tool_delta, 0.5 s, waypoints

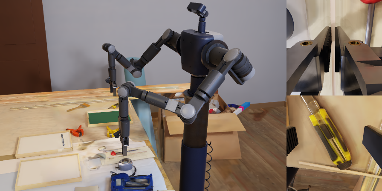R -218 773 2141, 1 100 -1, -34 2 94, 74. L -97 832 1417, 0 100 1, -31 -1 95, 4. Camera 868, 0 34 94, 100 0 0

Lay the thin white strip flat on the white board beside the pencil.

R500500500 L500499507501500500497
